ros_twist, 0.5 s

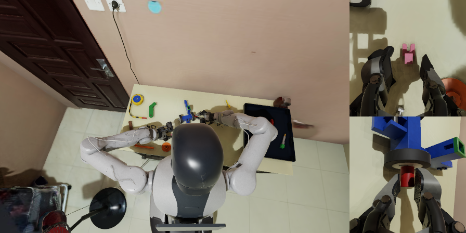R 458 -109 43, 23 85 -47, 75 15 65, 20. L 315 93 42, 20 -68 -70, -95 -30 2, 36. Camera 26 56 1227, 34 1 -94, -1 -100 -1

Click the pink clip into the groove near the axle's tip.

right_twist: {linear: {x: 0.000, y: 0.000, z: 0.000}, angular: {x: 0.00, y: 0.00, z: 0.00}}
right_gripper: {position: 0.000}
left_twist: {linear: {x: 0.002, y: -0.010, z: -0.023}, angular: {x: 0.00, y: 0.00, z: 0.00}}
left_gripper: {position: 0.031}
